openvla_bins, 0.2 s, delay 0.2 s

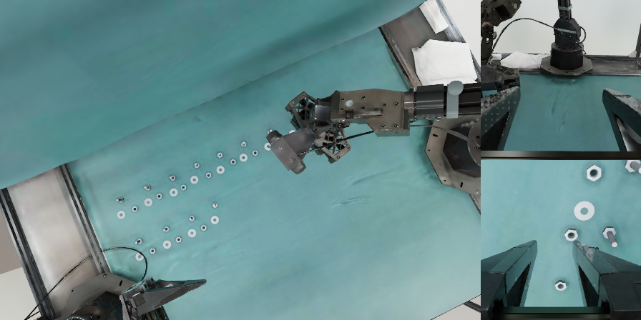R 156 -56 708, -5 14 99, -62 -78 8, 27. L -45 209 434, 89 -45 2, 45 89 -10, 62. Camera 760, 0 -11 -99

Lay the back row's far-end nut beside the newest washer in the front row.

137 119 133 129 128 119 110 128 128 128 128 128 128 255
